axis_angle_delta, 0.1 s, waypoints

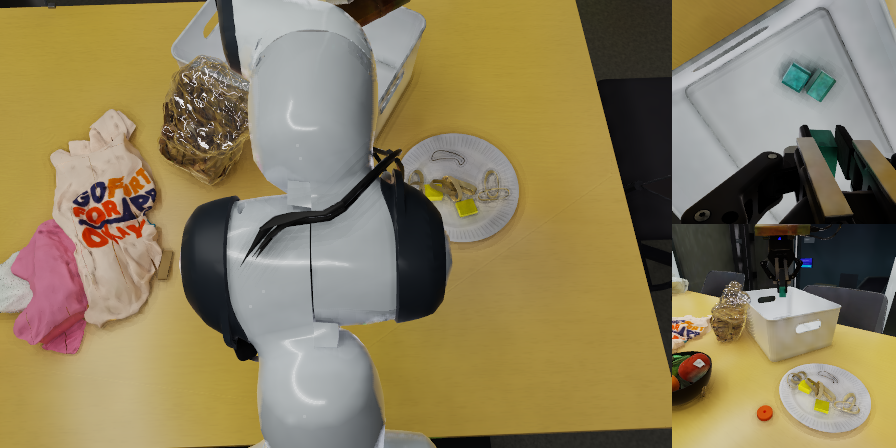R 645 -83 223, 1 -3 -100, -41 91 -3, 22. Camera -2 -5 1014, 40 -5 -92, -14 -99 0

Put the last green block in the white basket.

position: 4.4 2.4 -8.0; rotation: 0.41 0.09 0.91 3.6; gripper: 0.0
